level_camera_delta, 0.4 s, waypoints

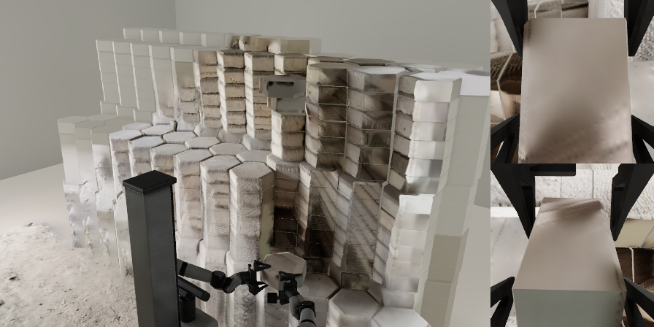R 159 1191 1717, -39 1 92, -1 -100 0, 90. L 106 1189 1767, 98 -1 19, 1 100 2, 90. Base. Camera 1740, 0 34 94, 100 0 0

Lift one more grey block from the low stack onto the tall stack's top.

R499499503500500500445 L501501500500500500444 B501500500
